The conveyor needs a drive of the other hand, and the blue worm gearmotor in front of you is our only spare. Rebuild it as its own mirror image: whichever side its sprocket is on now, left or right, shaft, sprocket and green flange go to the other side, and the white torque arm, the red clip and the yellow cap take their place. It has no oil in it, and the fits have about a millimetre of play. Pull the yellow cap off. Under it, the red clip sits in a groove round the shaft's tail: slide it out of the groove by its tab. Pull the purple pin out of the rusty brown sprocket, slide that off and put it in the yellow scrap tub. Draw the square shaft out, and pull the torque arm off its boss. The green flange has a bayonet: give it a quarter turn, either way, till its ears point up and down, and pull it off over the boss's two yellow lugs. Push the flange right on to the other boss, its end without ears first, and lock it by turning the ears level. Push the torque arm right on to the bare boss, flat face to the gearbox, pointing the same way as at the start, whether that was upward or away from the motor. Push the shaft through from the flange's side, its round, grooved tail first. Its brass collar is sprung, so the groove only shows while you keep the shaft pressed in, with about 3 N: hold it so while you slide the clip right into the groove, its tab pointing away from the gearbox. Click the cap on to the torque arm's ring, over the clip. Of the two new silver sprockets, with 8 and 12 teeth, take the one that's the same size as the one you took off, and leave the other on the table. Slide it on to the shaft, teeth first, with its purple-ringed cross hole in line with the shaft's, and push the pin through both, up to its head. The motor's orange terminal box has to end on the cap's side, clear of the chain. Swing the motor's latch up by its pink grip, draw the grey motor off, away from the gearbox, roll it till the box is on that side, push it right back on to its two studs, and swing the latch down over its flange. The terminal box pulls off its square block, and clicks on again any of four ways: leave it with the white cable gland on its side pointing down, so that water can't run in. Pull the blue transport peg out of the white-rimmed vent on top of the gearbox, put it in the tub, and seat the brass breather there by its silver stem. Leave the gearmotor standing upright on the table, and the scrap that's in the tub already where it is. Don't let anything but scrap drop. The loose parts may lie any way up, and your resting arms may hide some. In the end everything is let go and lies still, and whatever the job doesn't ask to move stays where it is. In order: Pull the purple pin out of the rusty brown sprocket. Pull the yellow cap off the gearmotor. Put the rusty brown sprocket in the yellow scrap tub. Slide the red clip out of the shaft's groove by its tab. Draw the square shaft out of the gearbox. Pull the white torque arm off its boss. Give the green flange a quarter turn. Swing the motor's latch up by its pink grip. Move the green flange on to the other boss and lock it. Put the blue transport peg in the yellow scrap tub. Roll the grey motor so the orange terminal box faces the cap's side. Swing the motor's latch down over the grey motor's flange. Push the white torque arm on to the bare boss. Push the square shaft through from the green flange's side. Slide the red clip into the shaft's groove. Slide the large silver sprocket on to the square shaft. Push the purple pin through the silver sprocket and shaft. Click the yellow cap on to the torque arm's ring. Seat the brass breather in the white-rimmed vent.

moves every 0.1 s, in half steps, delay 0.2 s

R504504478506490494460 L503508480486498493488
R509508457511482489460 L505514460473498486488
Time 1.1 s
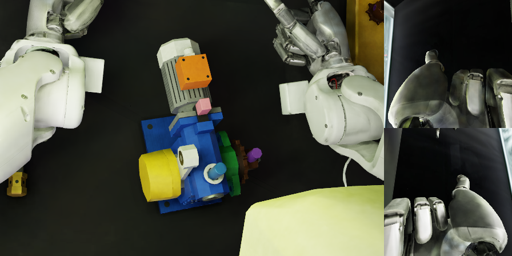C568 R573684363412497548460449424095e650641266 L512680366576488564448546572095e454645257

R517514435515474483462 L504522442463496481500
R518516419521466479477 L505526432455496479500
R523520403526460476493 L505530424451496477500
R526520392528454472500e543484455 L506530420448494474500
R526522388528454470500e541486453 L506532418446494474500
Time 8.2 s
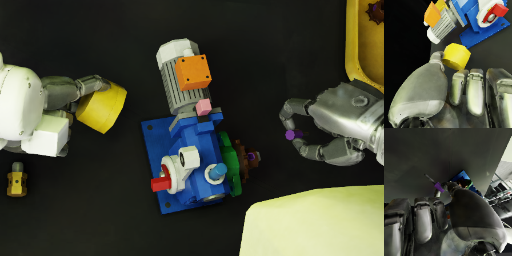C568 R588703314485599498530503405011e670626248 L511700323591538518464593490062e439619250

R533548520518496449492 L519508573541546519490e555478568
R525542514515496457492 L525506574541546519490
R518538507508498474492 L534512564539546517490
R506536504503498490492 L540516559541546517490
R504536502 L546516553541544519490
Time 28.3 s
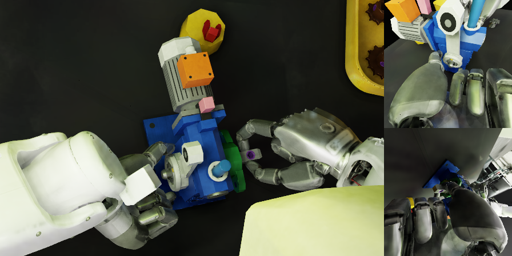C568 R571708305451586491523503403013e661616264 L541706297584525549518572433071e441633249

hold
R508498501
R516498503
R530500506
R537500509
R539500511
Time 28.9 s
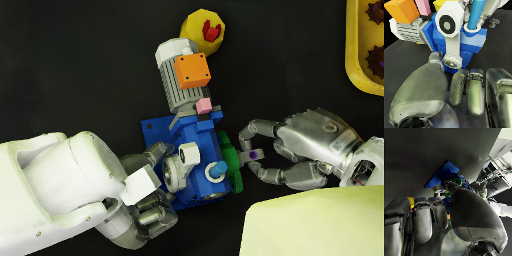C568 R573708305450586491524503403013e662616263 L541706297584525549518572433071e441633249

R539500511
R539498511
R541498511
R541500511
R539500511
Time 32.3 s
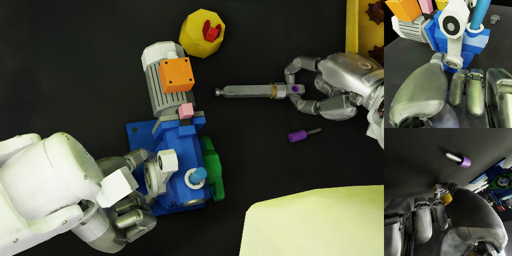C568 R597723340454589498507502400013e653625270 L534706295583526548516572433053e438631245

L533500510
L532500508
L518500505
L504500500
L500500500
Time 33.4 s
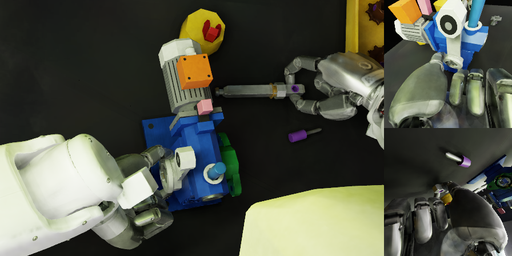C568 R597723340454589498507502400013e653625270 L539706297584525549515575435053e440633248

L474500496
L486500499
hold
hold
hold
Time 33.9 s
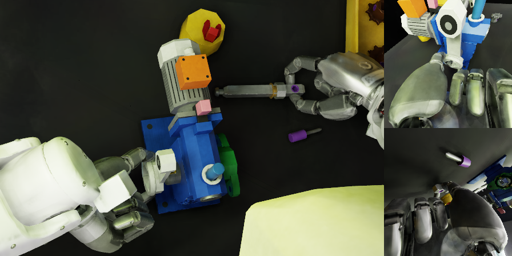C568 R597723340454589498507502400013e653624270 L533706296583525549515575435053e437630244

R500484500 L493498510508508503490
R500470500 L487496519516516507490
R502482500 L478494533529526512490
R502500500 L471492544539536517490
R502518500 L468494550543538519490
R500528498 L470496554545540521490
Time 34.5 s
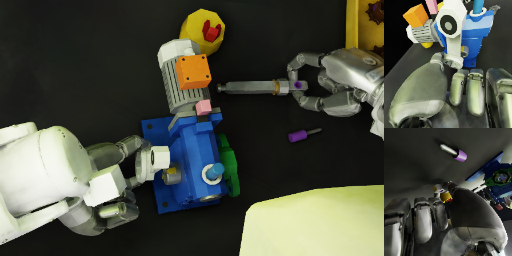C568 R597719340454589499507502400013e655622270 L529705302589524539500586448053e438628246

R498516498 L472500554547540523490
L476502554547540523490e516470535
L480508555546540525490e523470542
L484508559548540525490
L490512557546538527490
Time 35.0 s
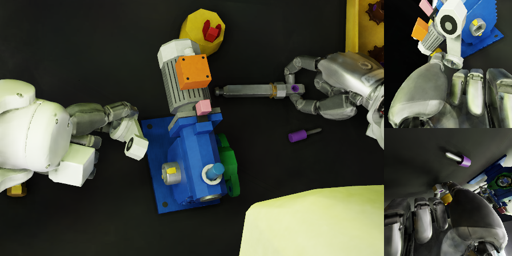C568 R597723340454589499507502400013e653625270 L522705317593533515468595496053e441622252

L494514558546536527490
L502516558546538529490
L506518559546538531490
L514516561544538531490
L518518561544536533490
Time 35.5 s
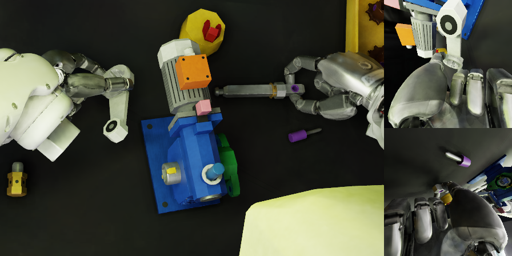C568 R597723340454589498507502400013e653625270 L520708331585552502453576546053e447620261

L528516562544536535490
L536516563542536537490
L546510563540538537490
L554508564535538539490
L554504554528534534490
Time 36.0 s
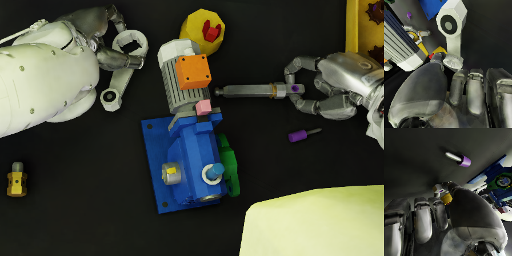C568 R597722340454589498507502400013e653625270 L527713350561579503461527588053e464620274

L553502542522528528490
L534514526513518519490
L521526513505510508490
L510534507
L506538500
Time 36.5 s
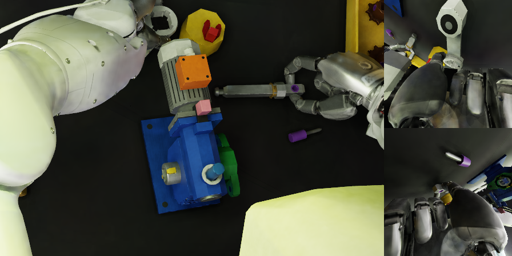C568 R597722340454589498507502400013e653625270 L538716361540591508481499598053e482623281

L502522498
L502506496
hold
hold
hold
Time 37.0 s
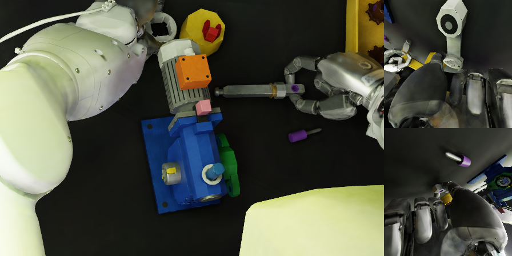C568 R597722340454589498507502400013e653625270 L539721362540591508482499598053e486628281

hold
R500500500500500500540 L500498500500500500524
R500500500500500500540 L500500500500500500524
R500500500500500500540 L500500502500500500518
R500500500500500500525
R500500500500500500514
hold
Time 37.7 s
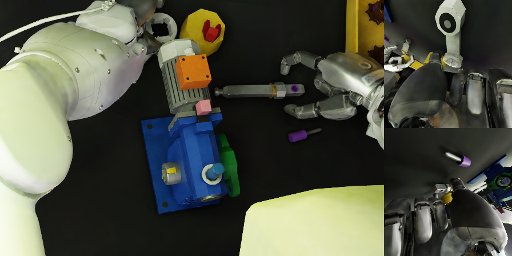C568 R597722340454589498507502400059e653624270 L539721362540591508482499598071e486628281

hold
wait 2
R494482500 L489486491
R488464497 L477472484
R487456491492502501500 L464462475502500498500
R481454485484504503500 L458458463502502494500
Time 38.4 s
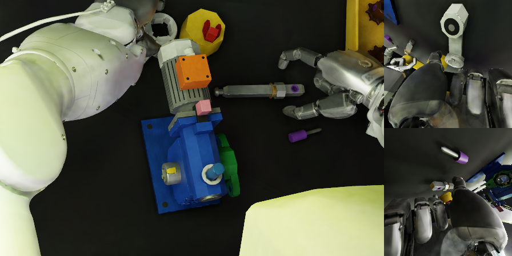C568 R596721340454589498507502400067e654623270 L539720360540591507483500599071e484627281

R476464474466506506500 L454458443503504482500
R473474462447508508500 L453458421502508472500
R471480458441510510500 L456450409502508466500
R471484458439510510500 L467440403505508462500
R471488456439510508500 L479434404503510460500
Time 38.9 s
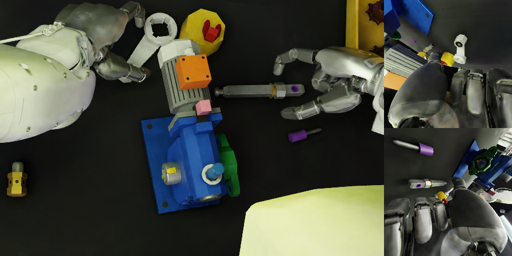C568 R589710332448581473502469405067e655616270 L528708343555583506488501599071e463615273

R471490458439510508500 L495428405503510458500
R471494458437510508500 L516426409505508454500
R471496458437510508500 L532428416505510450500
R473500460439510506500 L543446435503508454500
R473502460440510504500 L549462451503506460500
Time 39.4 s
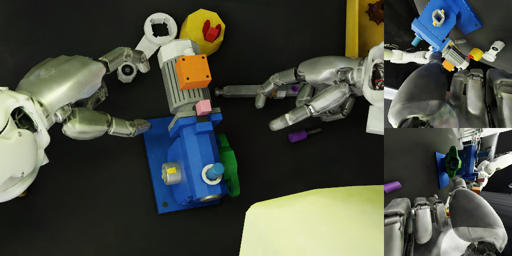C568 R581707320437548439499421439067e649618275 L527689317585553501499500600071e443615257

R471504460438512504500 L552482470504506472500
R471506460440512504500 L549500487501504484500e512548505
R474506464452510503500 L544510497500500494500e512544503
R476506470460508501500 L538518501
R472504470478504500500e471492516 L522508502
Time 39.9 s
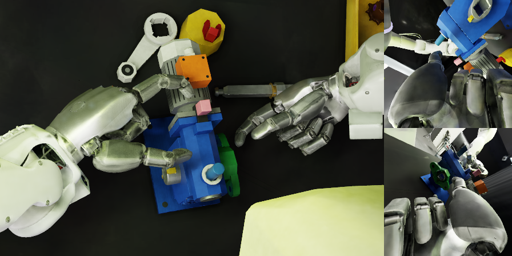C568 R574707311429509431499401488068e640625280 L539682307596528497504497600071e442624254

R468502466e481474515 L504500500
R468498472 Le493514485
R472500472 Le491518483
R485500485
hold
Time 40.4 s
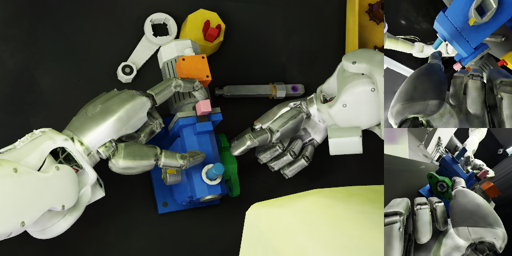C568 R565707302426496433500400506068e635624282 L544683308596528498503497600071e444628255

hold
hold
hold
hold
hold
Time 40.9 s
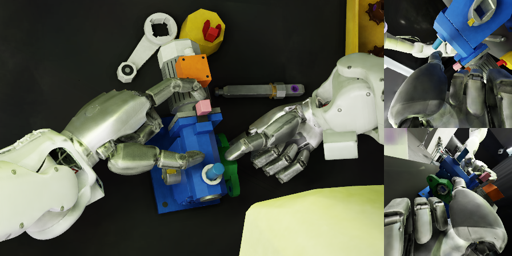C568 R564707300426496433500400506068e635623282 L544684308596528498503497600071e443629254

hold
R502502500494500500460 L503494492
R502504502486500499460 L505486482
R500502500490500497460 L506482478
R500502498498500496460e479484511 L504480476
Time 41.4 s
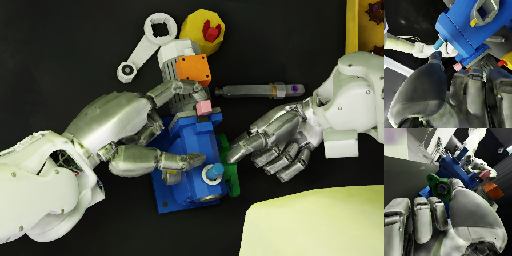C568 R564707301426494433500400510048e634624283 L544683306596528498503497600071e443629254

R500502498500500498460e477480512 L504484474e485502479
L506488472e488508477
R500502498512498501490 L506494470
R500502498524500504490 L506498470
R500504500538502505490 L506504472
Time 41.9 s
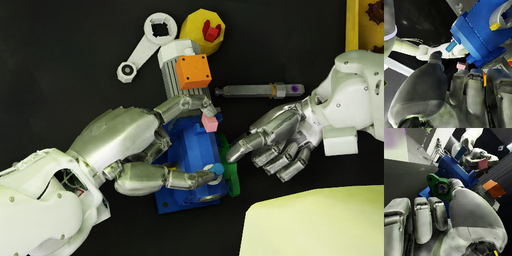C568 R564707301426494433499400510048e631622284 L546678299596528498503497600071e440628249

R502504500548500507490 L504506474
R502504500551500510490 L503504486
R502504500555502510490 L500502498
R504506500555502510490 Le497512488
R504506500553500510490 Le495512488
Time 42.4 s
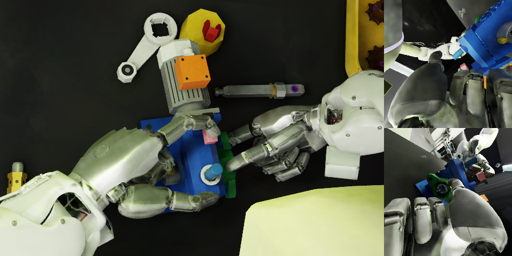C568 R563708301425516435507405469048e640617280 L547679293596528498503497600071e439628248

R502506502553500510490
R502506502553502510490
R504506502553502510490
R504506502553502510490
R502506502553502510490
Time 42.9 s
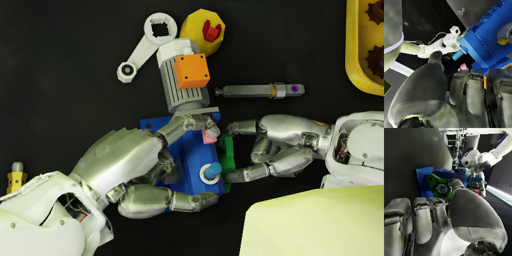C568 R563708301422538450516435426048e649616275 L547679293596528498503497600071e439630247

R502506502553502510490
R504504502551500512490e519540479
R504504502547500509490e520546475 Le497510490
R502504502538502507490 Le497510488
R502504502526502506490
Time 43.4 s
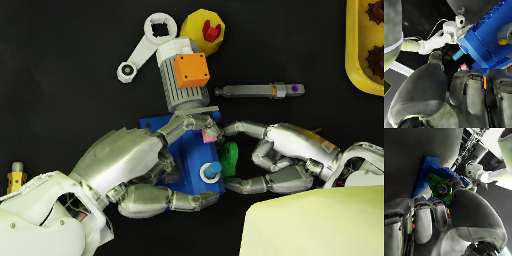C568 R563709302417549474521483404048e653623271 L547679293596528498503497600071e438630246

R502504502512502503490
Re507512490
Re509508491
hold
hold
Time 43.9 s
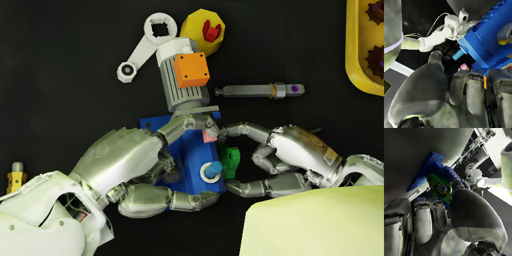C568 R563709302415550482520500402048e654628269 L547679294596528498503497600071e438631245

hold
hold
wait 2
R502502500500500500526 L492486497
R502502500500500500526 L484470497
R518492503500500500519 L460480503490502503500
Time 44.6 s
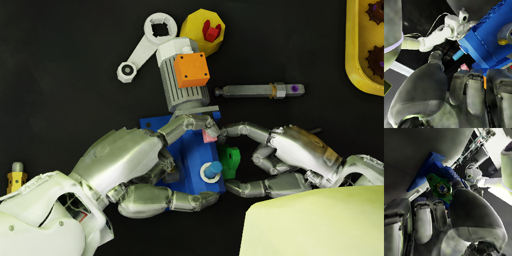C568 R563709302415550482520500402048e655628268 L547678293596528498503497600071e437630244

R532480506e534494466 L441494508481502509500
R537474509501500492500e541480461 L421512511473502518500
R541474509499502484500 L407528512464502526500
R524476508503500462500 L405536511466502534500
R508482507504500442500 L405538509469502538500
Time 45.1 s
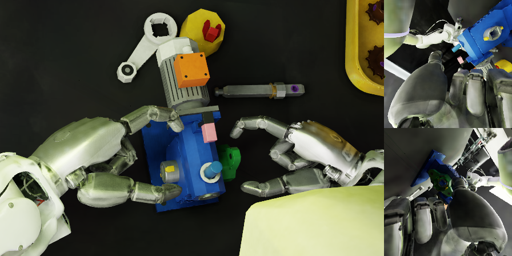C568 R570705303417554483520498402067e660624263 L532678294592537489505516599071e431623233

R502482506504500444500 L419532508477500537500
R498486502504500448500 L435524506486498533500
R478488498502498472500 L456516503490498523500
R458486495 L468510504493500516500
R456490493 L484504503497500508500
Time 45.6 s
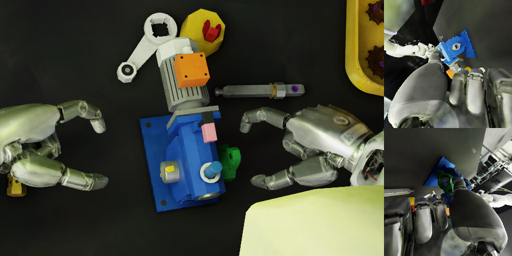C568 R572701305450585485517492402067e660608264 L511687296576561478496538592071e429617224

R458494493
R476498494
R494498498
hold
hold
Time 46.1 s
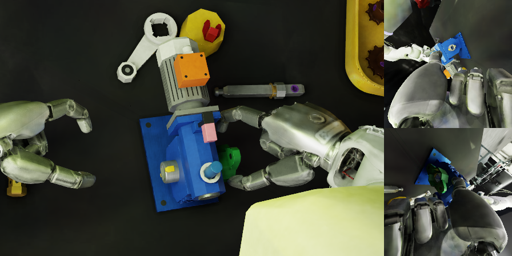C568 R563699303451586484518492402067e656607269 L508688297573564476494540591071e428617223

R500500498504496502460
R500500496508492507460
R500500498506496504460
R500500498502500500473
R500500500502502500480
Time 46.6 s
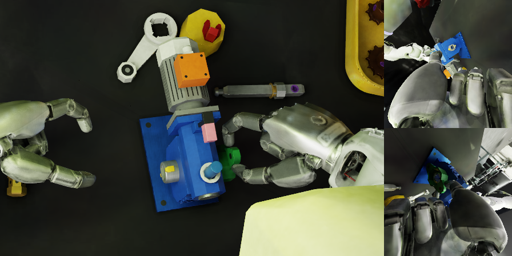C568 R563699303449585486521496402026e656608268 L508688297573564477494540591071e428617223

R500500500504506500480
R498500498508504499480
R498498498510500495490
R514498503506500496490
R530500508
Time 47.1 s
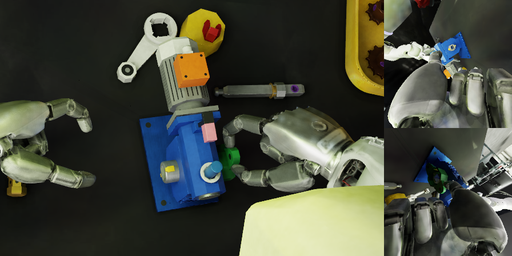C568 R563699303449585490518499402024e656608269 L508688297573564477494540591071e428617223

R534500508
R534500508
R518500503
hold
hold
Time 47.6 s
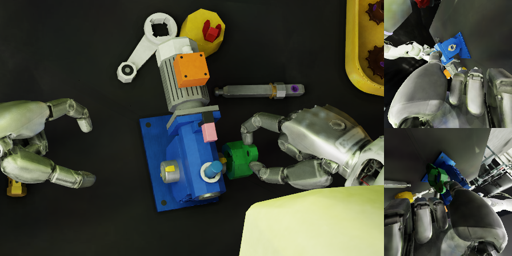C568 R570699304451587493518502402024e660607264 L508688297573564477494540591071e428617223

hold
R506488504497500508490 L507486509501494484500
R514478507495500516490 L517472517502486468500
R523464514492504528490 L524460524503480456500
R529450518489506537490 L530450530506478446500
R524436524485508545490 L532448532506476440500
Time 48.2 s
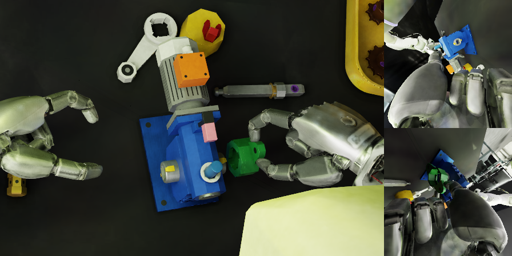C568 R572695305443581490518501402024e663607260 L511683300584551484494540592071e429617223

R516422527480510553490 L534446534506474438500
R498414528480510557490 L534446532506476440500
R484412529480510557490 L536444533506476440500
R468414528478510555490 L534446532506474438500
R456414527476512554490 L536446533506476438500
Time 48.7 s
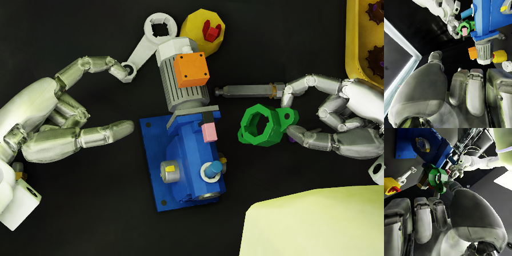C568 R575675312411543486511491401024e669612251 L518667309600496508494537593071e431624230

R442420524476514554490 L536450531506476440500
R432424523476514554490e478542531 L532446536505472434500e570672451
R428436523476514552490e472556534 L522450534502472438500e584658452
R428446521474516550490 L514460531502474446500e589632458
R435462516479514543490 L509486513500488476500
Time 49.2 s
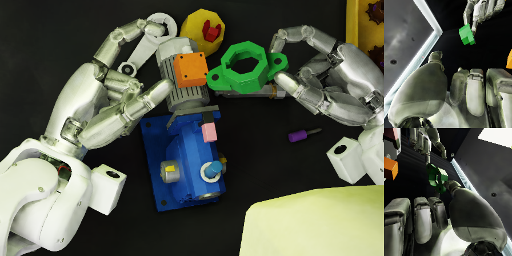C568 R561652320401489495507473404024e665619257 L527653317581447525494535594071e440648232

R443476514483512537490 L504496502
R459486511486510527490e469572508 L498500500
R472494506489508519490 Le518522475
R486500503495506510490 Le520524475
hold
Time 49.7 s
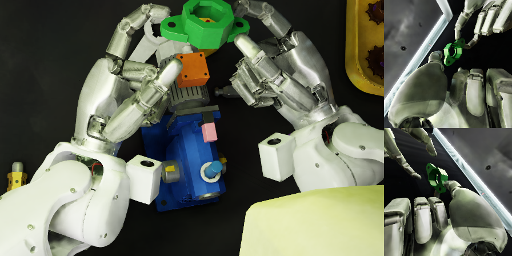C568 R546644325411457512508460409024e656634265 L529650320569434531491535593071e450663227

hold
hold
hold
hold
hold
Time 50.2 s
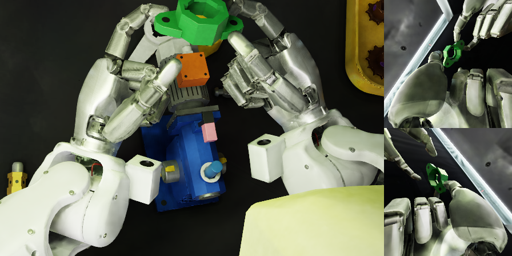C568 R545644325412454514507459409024e654637265 L528650320568434531492536593071e452665224

hold
hold
hold
L510492505502500500500
L517484509504500502500
L519478511
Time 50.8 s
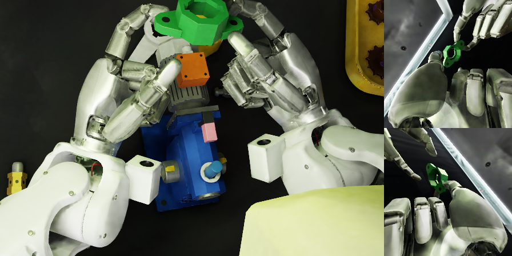C568 R545644325412454514507459409024e654637265 L529650320568434531492535593071e453666224

L521478511e532526494
L521478511e537532489
L519480509
L510490505
hold
